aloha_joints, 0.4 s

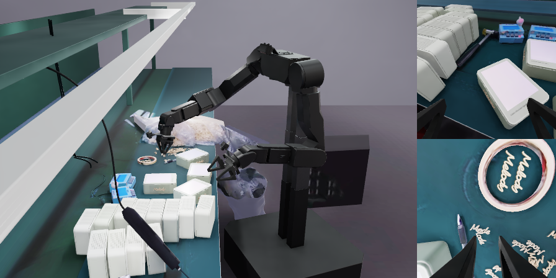R joints -42 30 50 -64 -55 -8 69, 532 -248 49, 18 12 -98, 24 -97 -8, 27. L joints -5 -6 1 104 4 1 -33, 435 241 120, 92 3 -40, 2 -100 -3, 99. Camera 984 1690 840, -32 -88 -34, -94 34 0
[-0.092, -0.097, 0.025, 1.824, 0.070, 0.009, -0.569, 0.99, -0.730, 0.526, 0.866, -1.124, -0.960, -0.139, 1.212, 0.27]

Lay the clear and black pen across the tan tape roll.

[-0.093, -0.095, 0.023, 1.818, 0.067, 0.010, -0.563, 0.99, -0.651, 0.606, 0.859, -1.294, -0.997, -0.113, 1.240, 0.28]
